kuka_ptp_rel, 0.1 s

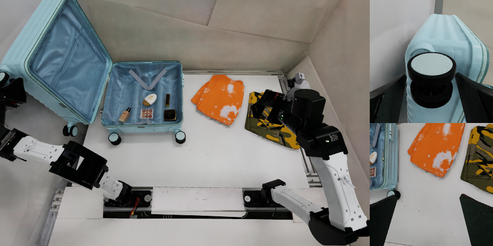R joints 17 54 79 -53 6 23, 252 -235 353, 87 16 -46, 1 -95 -31, 95. L joints 71 91 77 55 59 -52, 277 630 459, 94 9 33, 1 -97 25, 74. Camera -168 52 955, 51 1 -86, 0 -100 0

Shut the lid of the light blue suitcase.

L: PTP_REL {A1 0.00, A2 0.00, A3 0.00, A4 -0.08, A5 0.00, A6 0.00}
L: GRIP(49.6)
